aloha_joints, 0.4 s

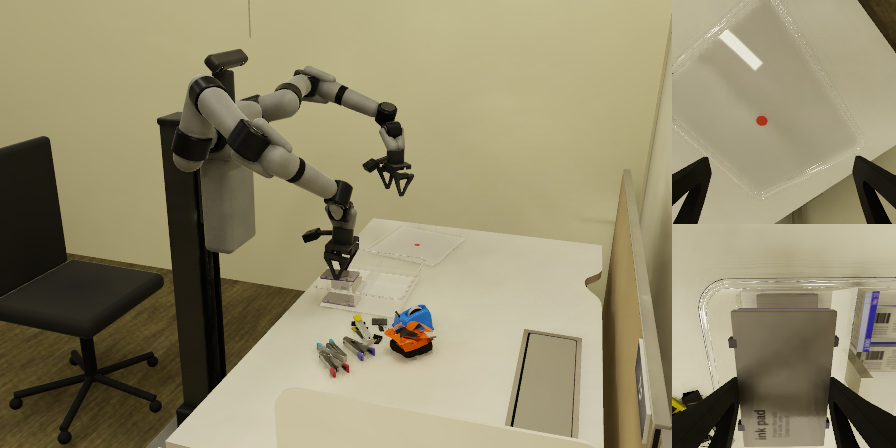R joints -72 32 -93 -92 -33 -29 -53, 347 -50 93, -7 1 -100, -1 100 1, 55. L joints -18 97 -19 -110 -16 -41 -64, 362 413 196, 0 0 -100, -71 70 0, 89. Camera 943 -1638 850, -34 88 -34, 93 36 0
[-0.319, 1.695, -0.324, -1.913, -0.285, -0.716, -1.126, 0.99, -1.249, 0.561, -1.623, -1.605, -0.580, -0.509, -0.923, 0.61]

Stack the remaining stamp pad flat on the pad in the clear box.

[-0.319, 1.695, -0.324, -1.913, -0.285, -0.716, -1.126, 0.99, -1.243, 0.556, -1.623, -1.597, -0.594, -0.504, -0.911, 0.49]
